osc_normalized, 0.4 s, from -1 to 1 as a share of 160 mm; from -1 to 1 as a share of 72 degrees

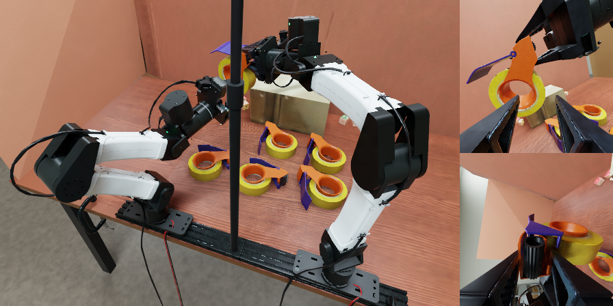R 325 99 403, 40 89 -22, 15 -30 -94, 41. L 285 125 322, 87 -43 25, -34 -88 -32, 53. Camera -396 -123 733, 70 26 -67, 35 -94 0

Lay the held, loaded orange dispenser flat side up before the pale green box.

[0.000, -0.001, -0.008, -0.001, 0.002, -0.004, 1.00, 0.008, -0.004, -0.007, -0.001, 0.002, -0.003, -0.06]
